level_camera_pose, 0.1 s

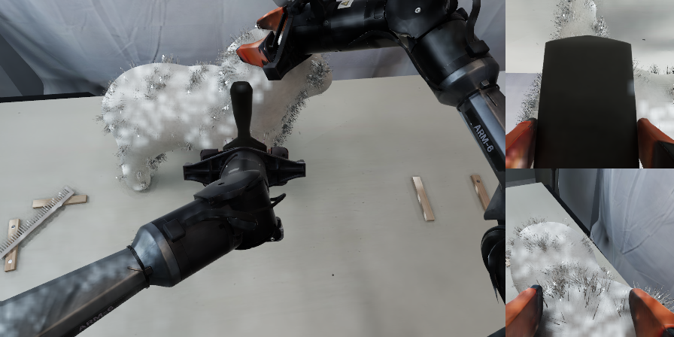R 17 325 446, -76 47 45, 46 -10 88, 59. L 3 462 329, 2 66 75, -100 5 -2, 68. Camera 701, 3 83 56, 100 -3 0
R504581362424547545546490588059 L501616332502566575400505498068

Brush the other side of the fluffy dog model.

R504585361425551542544492590060 L501614337500557582400495503028
